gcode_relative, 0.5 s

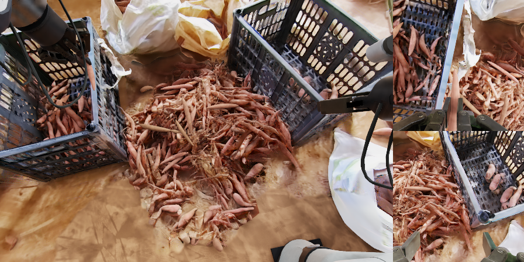R 349 -360 390, 48 2 -87, 0 -100 -2, 88. L 616 220 369, 17 -13 -98, 25 -95 17, 13. Camera 153 -17 801, 42 -5 -91, -18 -98 -3

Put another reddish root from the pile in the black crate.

T2 G91 G1 X27.4 Y53.9 Z-5.3 A2.3 B3.5 C0.0 S0.3
